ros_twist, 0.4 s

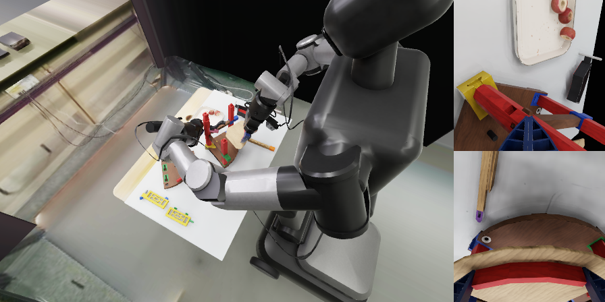R 306 -94 135, 27 9 -96, -31 95 0, 91. L 470 -9 138, 2 -68 -73, 5 -73 68, 0. Camera 104 436 910, 24 -45 -86, -88 -47 0

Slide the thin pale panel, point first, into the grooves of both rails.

right_twist: {linear: {x: 0.028, y: 0.045, z: -0.011}, angular: {x: 0.00, y: 0.00, z: 0.01}}
right_gripper: {position: 0.050}
left_twist: {linear: {x: -0.002, y: -0.002, z: -0.002}, angular: {x: 0.00, y: 0.00, z: 0.00}}
left_gripper: {position: 0.000}
